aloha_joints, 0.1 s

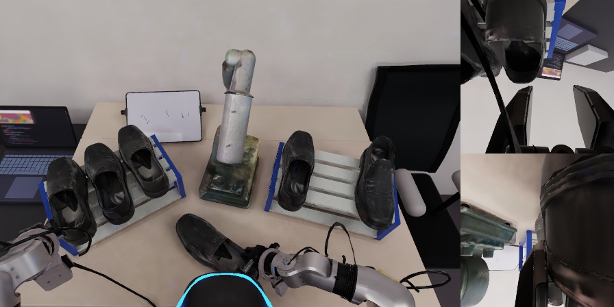R joints -63 -81 55 -46 -78 -36 24, 231 -56 110, 44 50 -75, -75 66 0, 7. L joints -117 118 -76 7 35 -71 -65, 237 384 264, 60 43 -68, -55 84 5, 35. Camera 1 3 837, 61 -3 -79, -2 -100 2
[-2.037, 2.056, -1.319, 0.123, 0.618, -1.243, -1.134, 0.40, -1.094, -1.415, 0.964, -0.811, -1.360, -0.624, 0.411, 0.08]

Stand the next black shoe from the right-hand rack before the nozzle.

[-2.037, 2.056, -1.319, 0.123, 0.618, -1.243, -1.134, 0.40, -0.955, -1.352, 1.018, -0.808, -1.599, -0.498, 0.408, 0.00]
